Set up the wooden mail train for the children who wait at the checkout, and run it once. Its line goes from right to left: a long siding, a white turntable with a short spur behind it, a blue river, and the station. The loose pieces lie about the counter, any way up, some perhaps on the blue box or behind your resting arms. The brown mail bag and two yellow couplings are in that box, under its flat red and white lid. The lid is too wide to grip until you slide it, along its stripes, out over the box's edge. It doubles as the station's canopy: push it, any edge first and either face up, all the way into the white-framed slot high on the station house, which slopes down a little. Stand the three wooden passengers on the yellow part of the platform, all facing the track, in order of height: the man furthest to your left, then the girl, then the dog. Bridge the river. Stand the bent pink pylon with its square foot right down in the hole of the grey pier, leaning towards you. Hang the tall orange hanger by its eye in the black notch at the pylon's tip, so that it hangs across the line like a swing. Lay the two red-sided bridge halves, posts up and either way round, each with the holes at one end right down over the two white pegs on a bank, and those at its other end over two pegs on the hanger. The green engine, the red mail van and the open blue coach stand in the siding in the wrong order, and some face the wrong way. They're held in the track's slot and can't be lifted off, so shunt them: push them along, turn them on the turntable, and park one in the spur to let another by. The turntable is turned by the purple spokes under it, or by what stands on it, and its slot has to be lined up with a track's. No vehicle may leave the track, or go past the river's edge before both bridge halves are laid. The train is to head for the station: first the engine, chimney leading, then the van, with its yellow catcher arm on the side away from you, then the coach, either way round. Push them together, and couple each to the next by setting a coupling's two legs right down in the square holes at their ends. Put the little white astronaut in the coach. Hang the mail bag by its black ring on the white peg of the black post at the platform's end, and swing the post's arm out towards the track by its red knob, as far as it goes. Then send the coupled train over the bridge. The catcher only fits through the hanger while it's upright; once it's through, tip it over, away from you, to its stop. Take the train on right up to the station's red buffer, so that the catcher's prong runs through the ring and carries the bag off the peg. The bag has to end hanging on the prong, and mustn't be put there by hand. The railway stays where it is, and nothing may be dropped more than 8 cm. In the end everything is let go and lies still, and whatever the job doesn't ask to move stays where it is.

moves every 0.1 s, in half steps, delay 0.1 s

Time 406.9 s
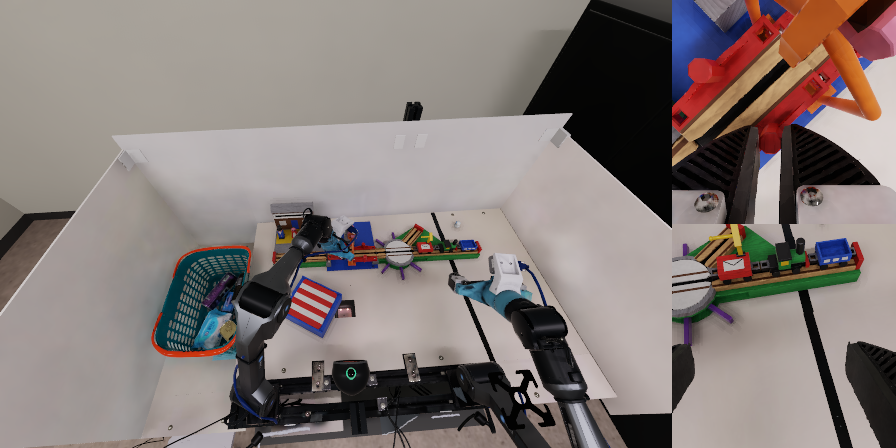C551 R592663330508570571600499490089 L501699370526594521575494434012

L499514492
L499512492
L497510492
L493510491
L491508491
L488506495
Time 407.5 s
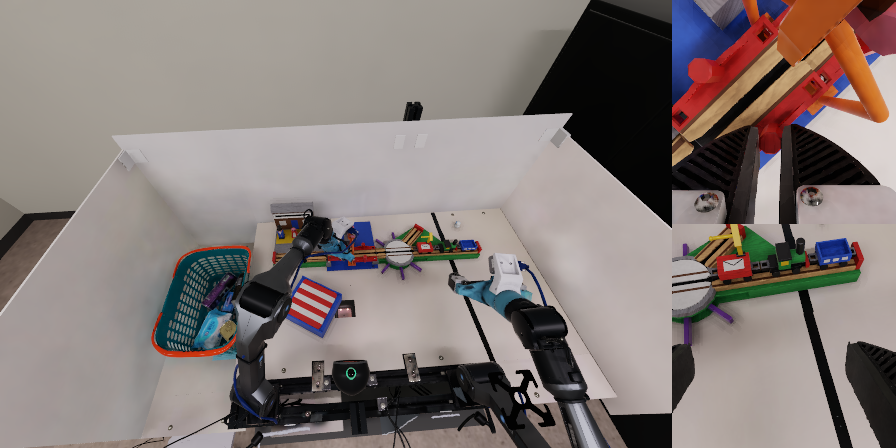C551 R592663330508570571600499490089 L501701369525595520575494434012

L484502497
L486502497
L488500497
L490506497500500504490
L490510497500500506490
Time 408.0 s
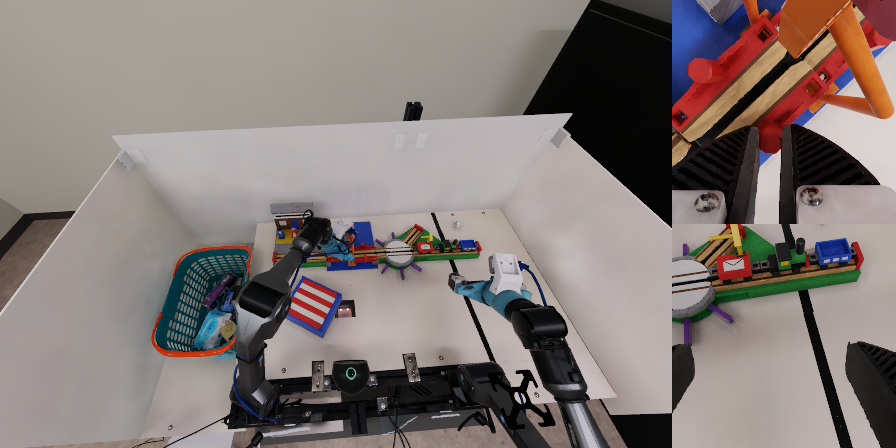C551 R592663330508570571600499490089 L501701369526595520575493434012

L490514497499498510490
L492516497499498512490
L496520498497498514490
L498518498497500514490
L496514498497500512490
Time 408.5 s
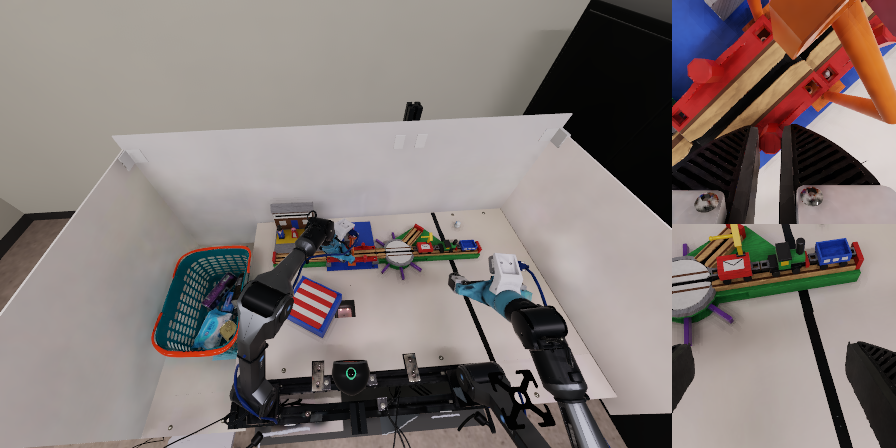C551 R592663330508570571600499490089 L500702369520596520576498435012

L494516498497500508490
L494516496498500506490
L492516495496500506490
L492516495496500506490
L492516495496500506490
L494516496
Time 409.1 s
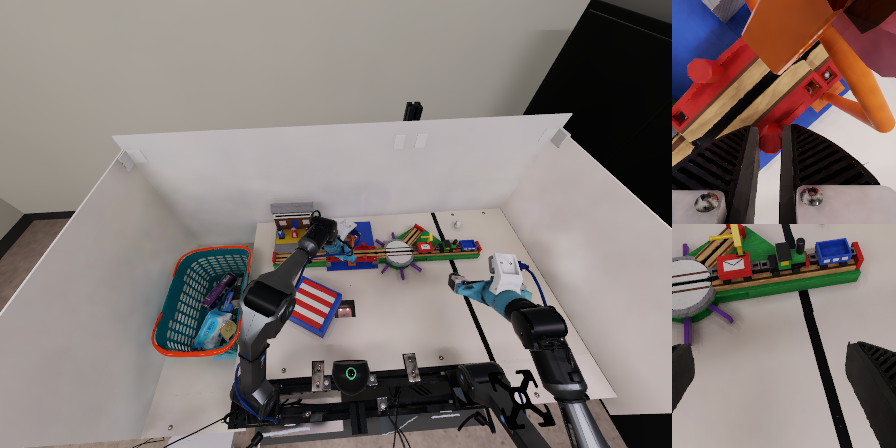C551 R592663330508570571600499490089 L501702369519596521576499435012

L494514496
L494514496
L494514496
L494514496
L494512496
L494512496
L494512496
L494512496
L494512496
L494512496
L494512496
L494512496
L494512496
L494502496
L494492496
L494484496
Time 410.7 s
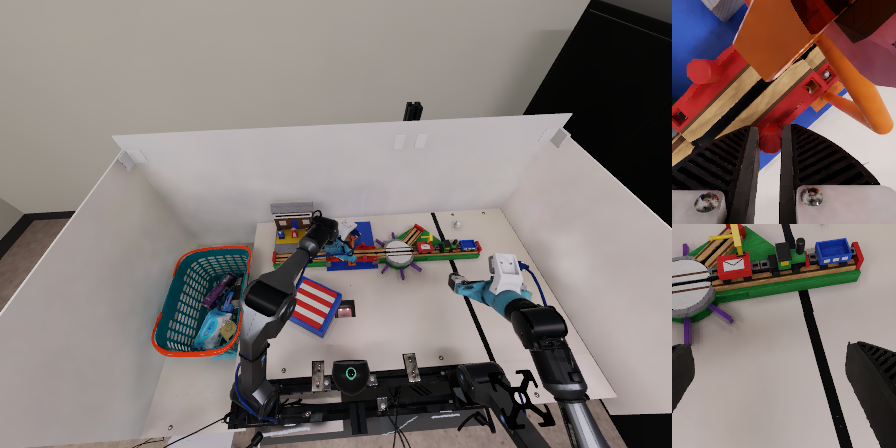C551 R592663330508570571600499490089 L501702369518596520575500434012

L494476496
L498476496499500490490
L504474496502500480490
L504474498504500480490
L504474500505500486490
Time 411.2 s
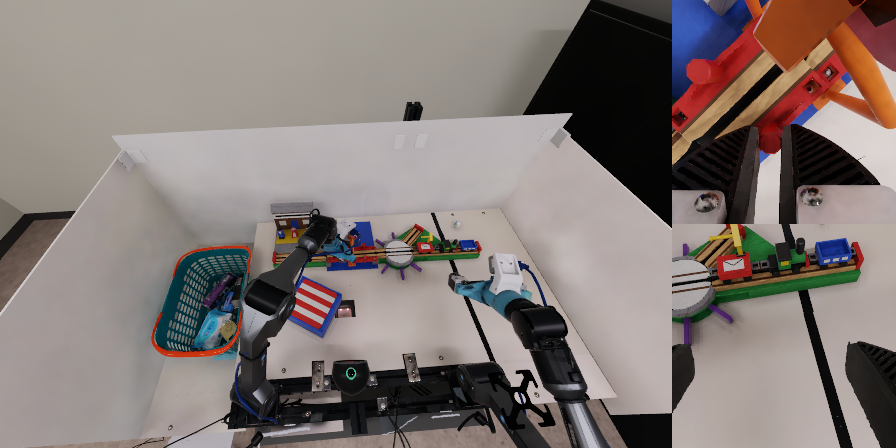C551 R592663330508570571600499490089 L500702369521596517575495435012

L504472502505500490490
L504470502505500492490
L504470502507498492490
L506470502507500492490
L506472502506500494490
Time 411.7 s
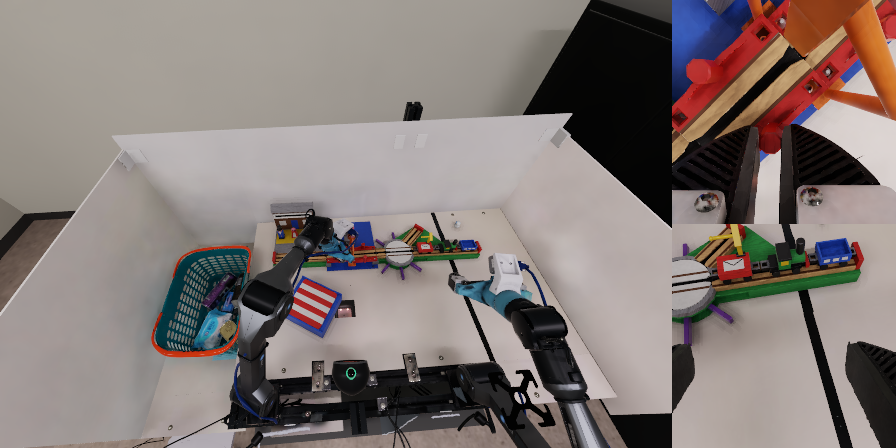C551 R592663330508570571600499490089 L500702368523596517575494435012

L506476504504500496490
L502482504
L502490504
L502492504
L500492504
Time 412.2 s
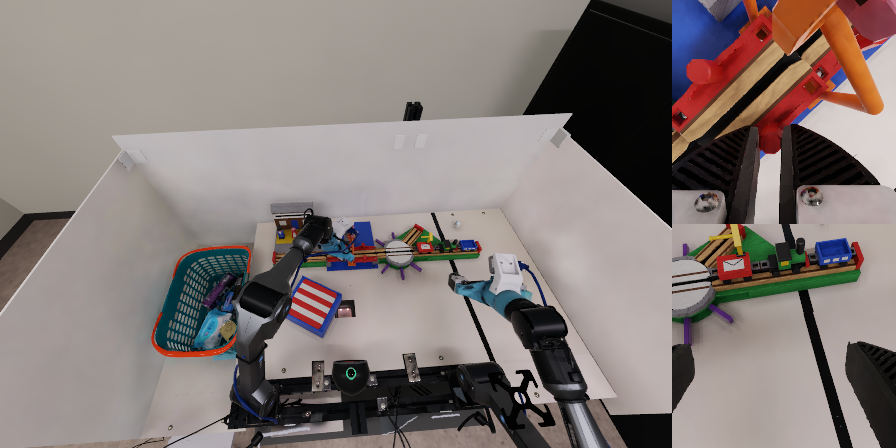C551 R592663330508570571600499490089 L501700368525595519575493434012

L500494502
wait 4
L500506500
L500512500498502502490
L500516500
L498520500
L498520500
L498518500
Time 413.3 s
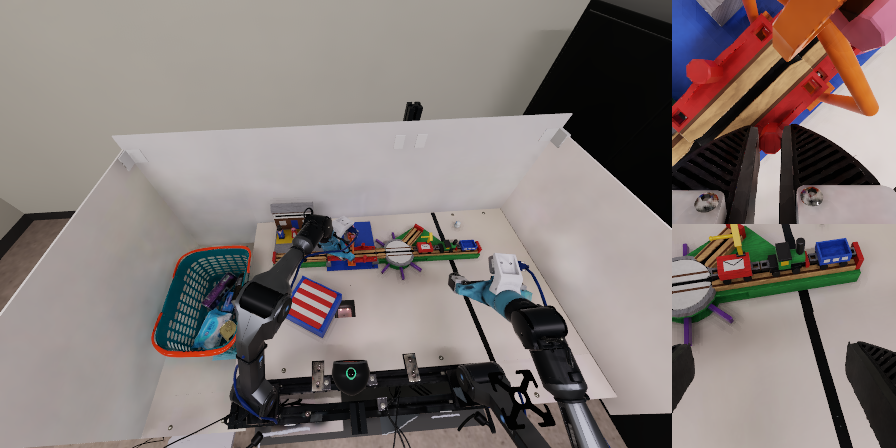C551 R592663330508570571600499490089 L501699369525595519575494434012

L500518500
L500518500
L496518500
L492516499
L490514499
L490512499
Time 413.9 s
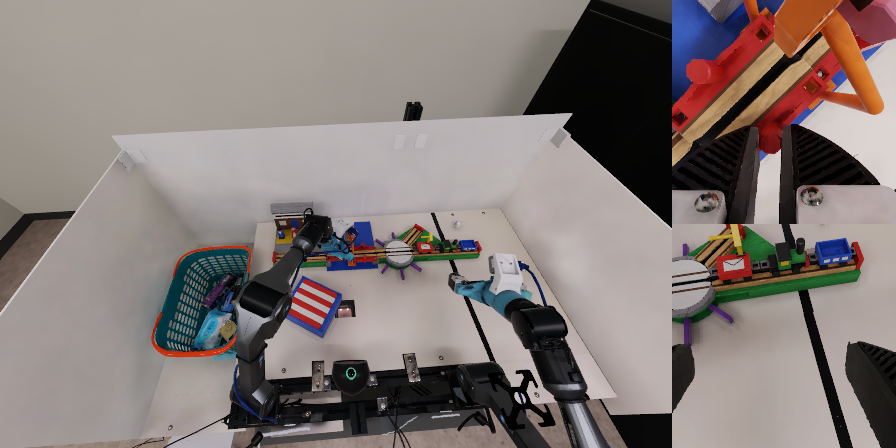C551 R592663330508570571600499490089 L500700369524595518574494434012

L492510499
L496508500
L500512500502500502490
L504514500502500504490
L504518498499500508490
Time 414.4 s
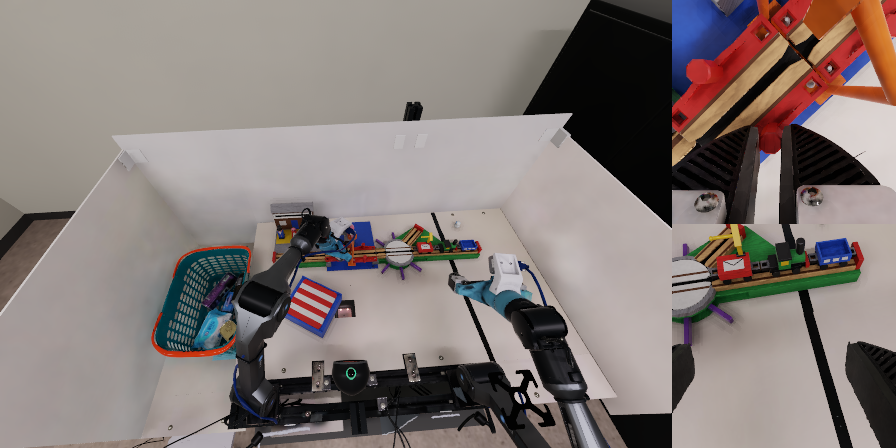C551 R592663330508570571600499490089 L499701369524595519575494434012

L506522498499502510490
L506524498499500512490
L506526498497500514490
L504524496497500512490
L504524496497500508490
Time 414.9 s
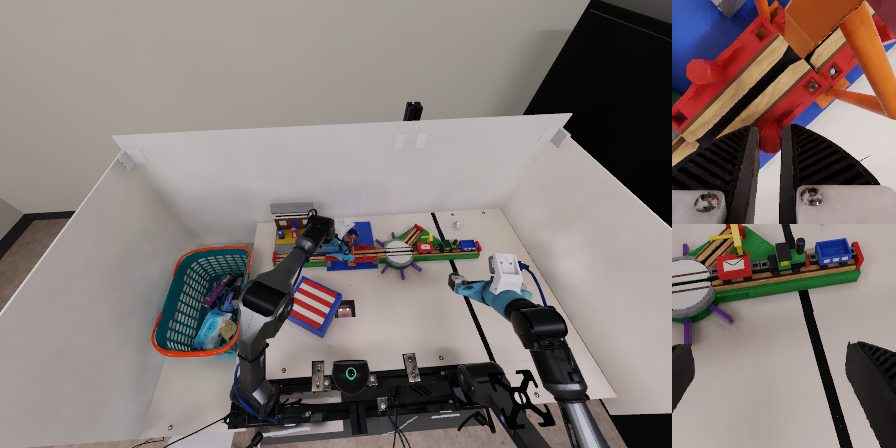C551 R592663330508570571600499490089 L499701369518596520575499434012

L502522496498502506490
L502522496
L502522496
L502522496
L502520496
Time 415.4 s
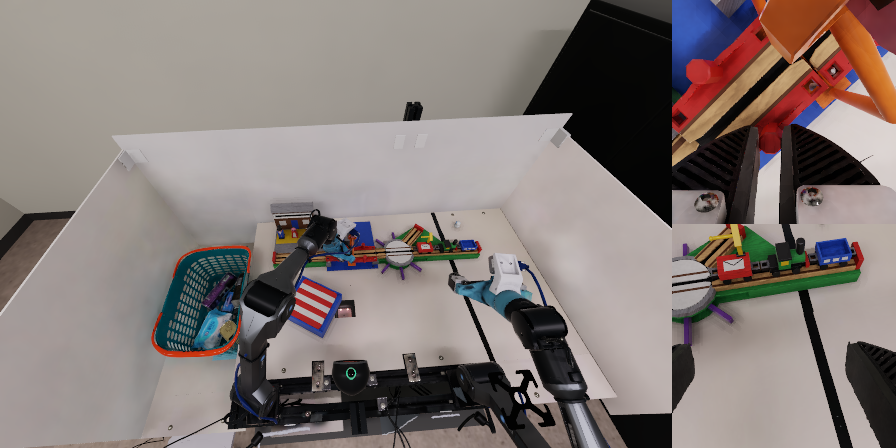C551 R592663330508570571600499490089 L500702369517597520574501433012

L502518496
L500516496
L500514496
L498512496
L498512496
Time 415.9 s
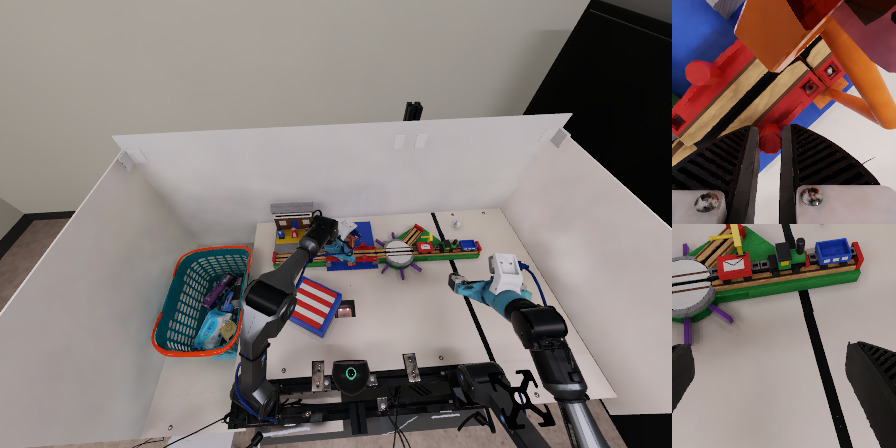C551 R592663330508570571600499490089 L500702369517597520574501433012

L498512496
L498512496
L498512496
L498512496
L498510496
L498512496
L498512496
L498510496
L498500496
L498492496
L498484496
L496476494
L500472494499498490490
L502470494500498480490
L502470494499500482490
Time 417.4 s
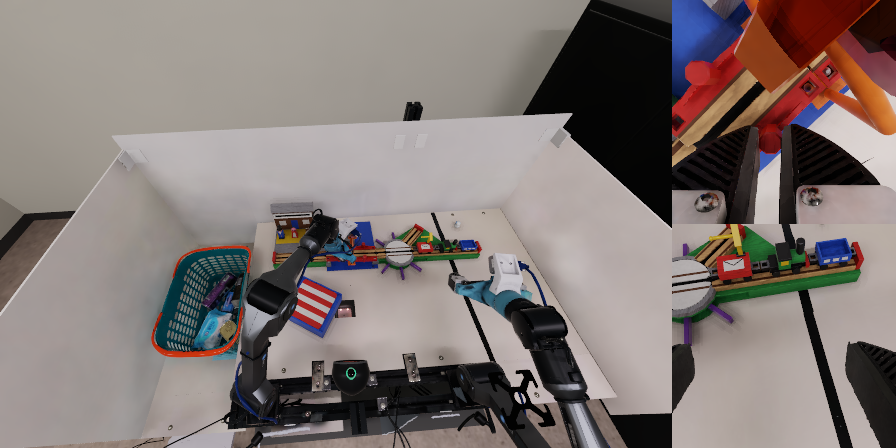C551 R592663330508570571600499490089 L500702370519596519575498434012

L503474492501500486490
L503476492501502492490
L503478492
L503478492
L503478492
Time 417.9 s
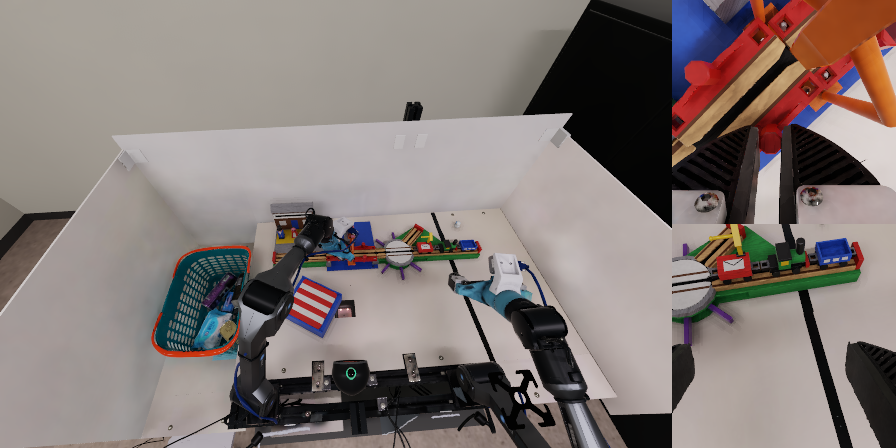C551 R592663330508570571600499490089 L500701370523596518575494434012

L502478494
L500480498
L498480504
L498484506
L498490506
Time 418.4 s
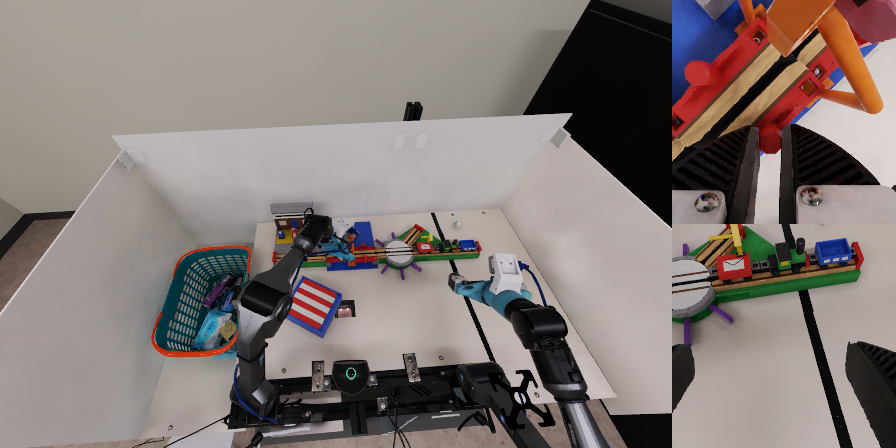C551 R592663330508570571600499490089 L501700368525595517574493434012

L498496506
L498498504
L500498504
L500498504
L500498504
L500498504
L500498504
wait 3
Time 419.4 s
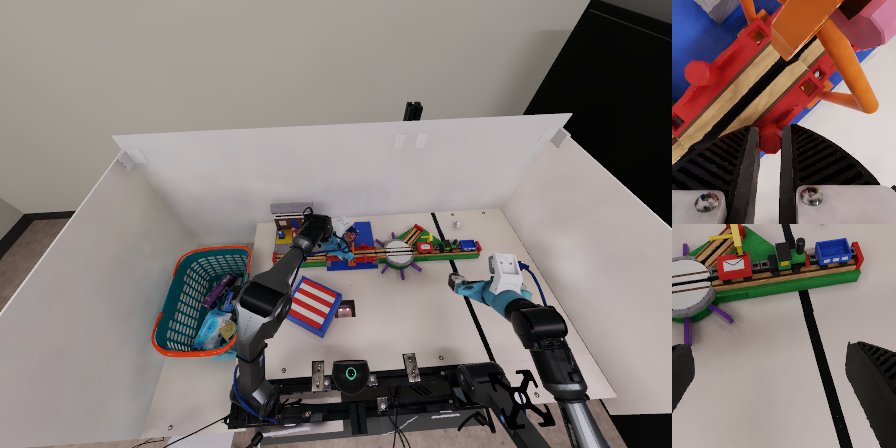C551 R592663330508570571600499490089 L501699369525595518574493434012

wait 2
L502506500504502494490
L502514498509504487490
L504518496507504489490
L504518496503502492490
L504512498
L506506496
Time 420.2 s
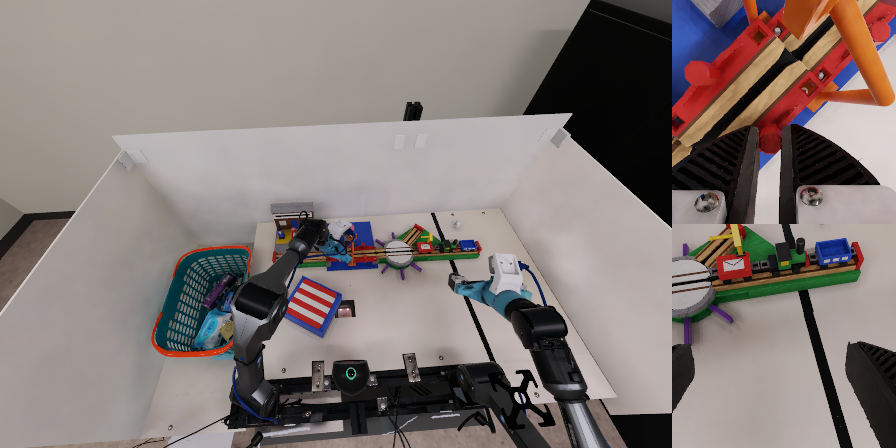C551 R592663330508570571600499490089 L500701369529593521573493432012

L504506494
L504506494
L500504494
L496504496
L494502496
L492500495
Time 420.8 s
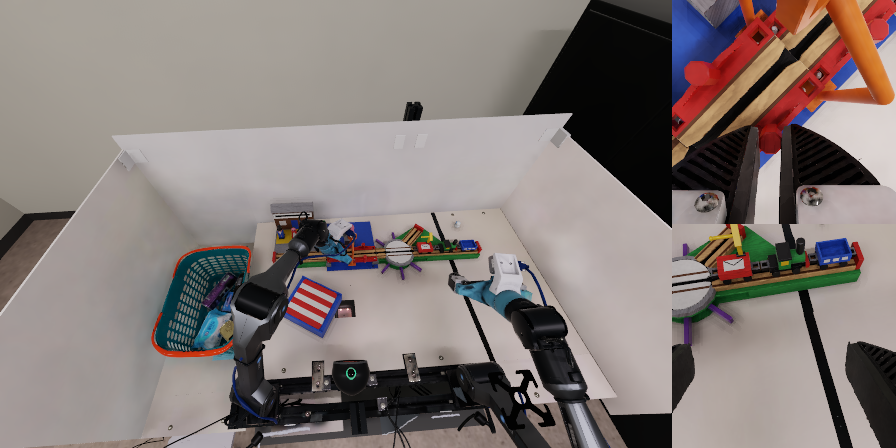C551 R592663330508570571600499490089 L500702369530593521573492432012

L494500496
hold
L500506498500500500490
L500510498500500504490
L502514498500500506490
L500518498499500510490
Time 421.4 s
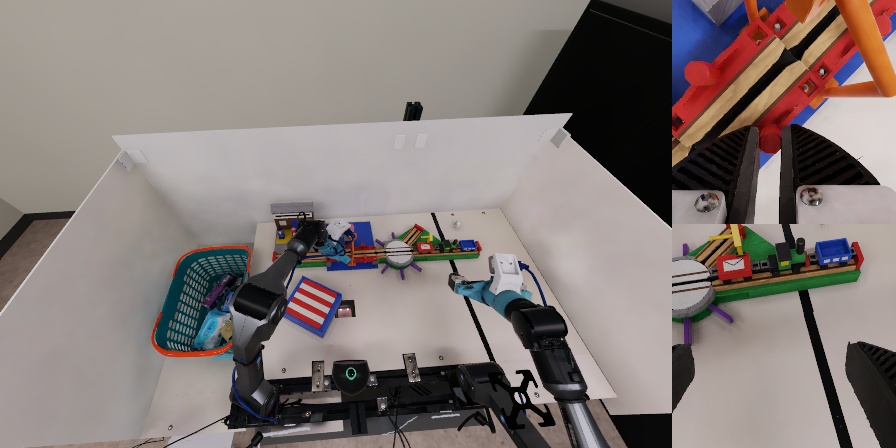C551 R592663330508570571600499490089 L500702368530593521572493431012

L502522500499498512490
L504524500499498514490
L502518500497498510490
L500512500498498506490
L500506500
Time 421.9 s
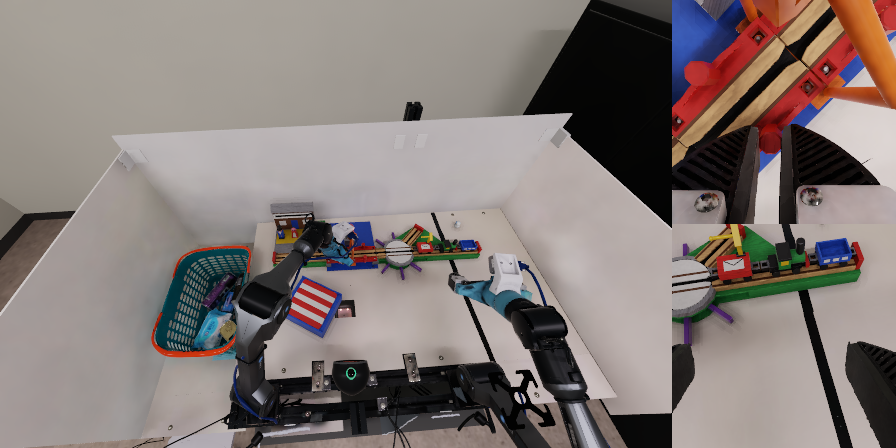C551 R592663330508570571600499490089 L500704368524595521572497431012

L500506500
L500506498
L500506498
L500506498
L500504498
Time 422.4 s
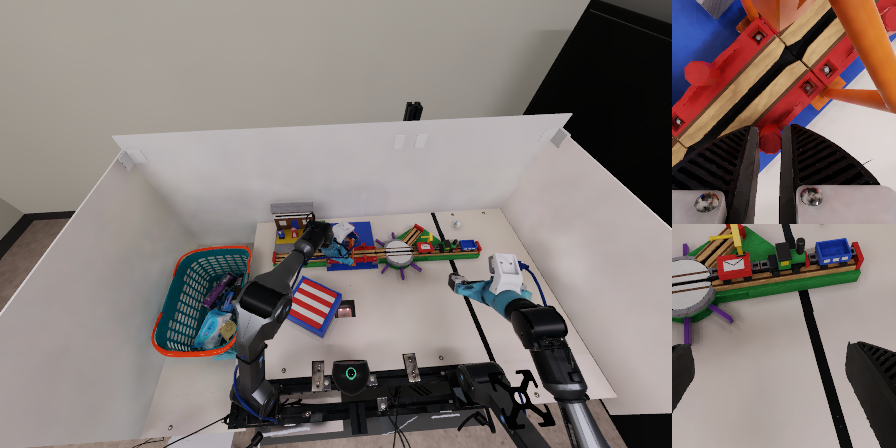C551 R592663330508570571600499490089 L500704369523595521573497432012

hold
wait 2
L500502498500500500521
L500502498500500500521
L500502498500500500515
hold
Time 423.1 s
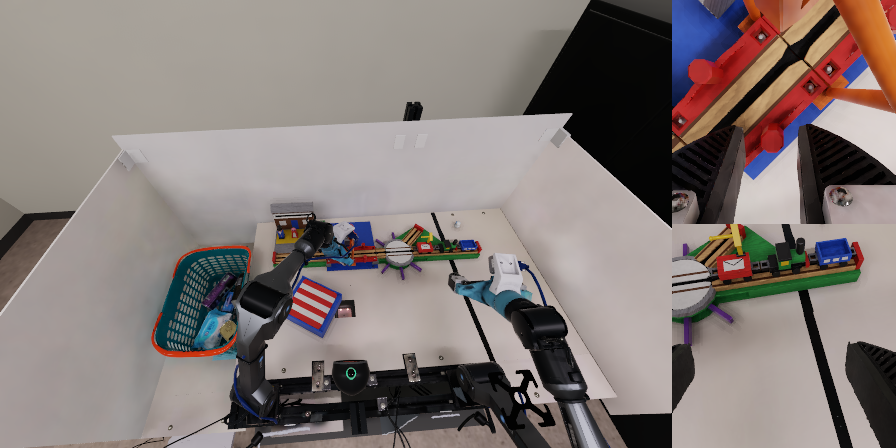C551 R592663330508570571600499490089 L500704369522595521573498432030

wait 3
L496486496
L493468491
L487444487
L481422482
L485434489
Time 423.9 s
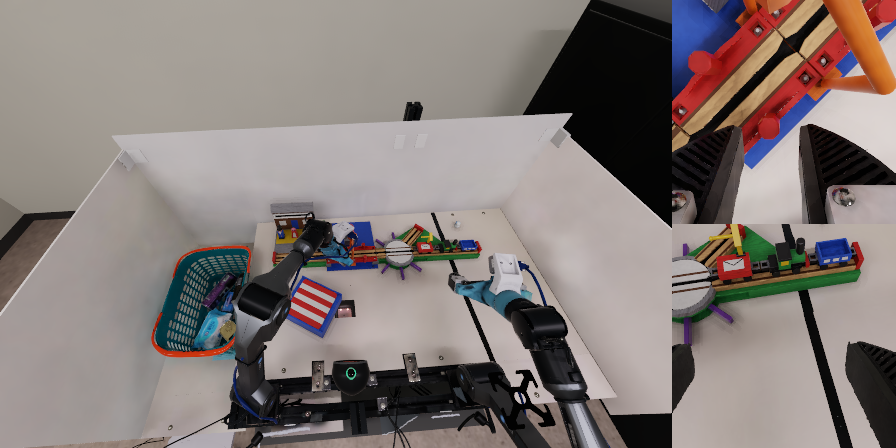C551 R592663330508570571600499490089 L499700366522595520572497431030

L488456497
L490478501
L492488503
L492488503
L494488504
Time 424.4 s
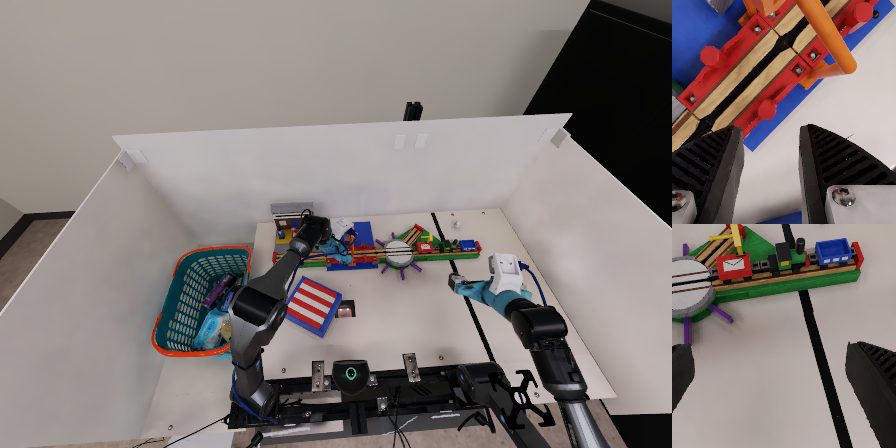C551 R592663330508570571600499490089 L499695365523595520572497431030

L496490504
L498494502
hold
hold
hold
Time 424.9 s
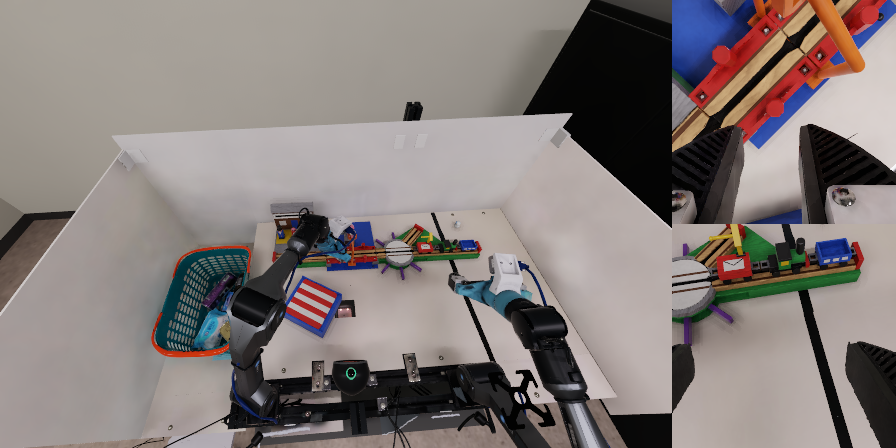C551 R592663330508570571600499490089 L497694366523595521573498432030

hold
R470506502498492500493 L479492484504492500508
R440512501496484500493 L458482469508482499508
R424518502492482501500 L441478457512474497505
R454516500494492500500 L458486475510480497500
R454516500494492498492 L458488475510480497508
R444514502494486496492 L450486470512478497508
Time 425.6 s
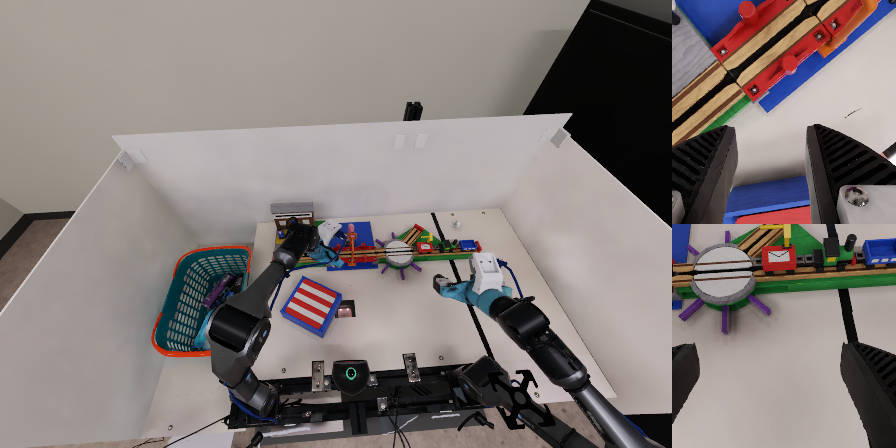C551 R579665331498571570600500503080 L489689359520593529581501441041

R428516500492482497495 L441482459512474497505
R424516502494480498491 L437478459514472497509
R421512504494480498492 L435478461514470497508
R417510506496480500500 L435478459514470497500
R413506509498478500492 L435478459514470497508
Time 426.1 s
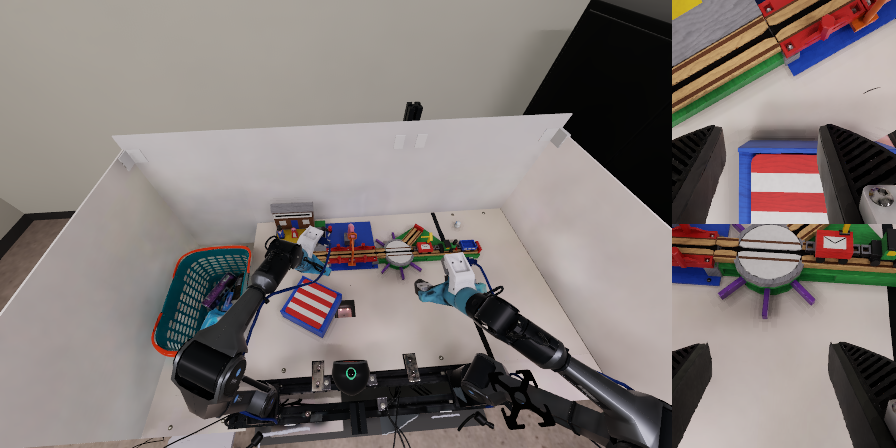C551 R563670330489576564598499518068 L476683349515590541591504458053

R409504509498478502492 L435480459514470497508
R409504509498478502495 L435480459514472497505
R409506509498478502491 L435480459514472497509
R407508505498476504492 L435478457514472497508
R405510505496476504500 L435480457514472497500
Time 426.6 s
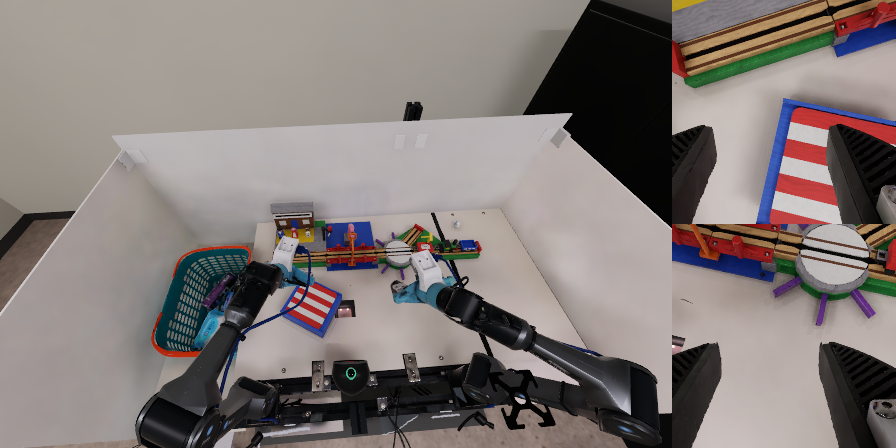C551 R547673332482578559595498532055 L464677341508585551597505476065

R406506503496474504491 L435480455514472497508
R404506502496474502492 L436484453512472497508
R404508502496474502500 L434484453510470497505
R404508502496474502491 L434486451508470499509
R406508503496474502491 L434484451508472499508
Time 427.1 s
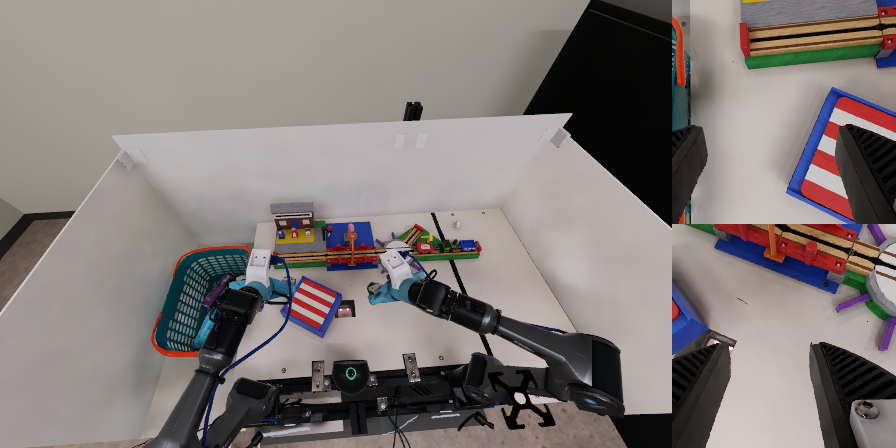C551 R526677333472581551587500549042 L449670331498578563600503499078

R406508503496474504495 L434486451510472499505
R406508501496474504492 L434486451510472499509
R404506500496474504492 L434486451510472497508
R404506500496474502500 L434486451508472497500
R404506500496474502492 L462494469504486498500
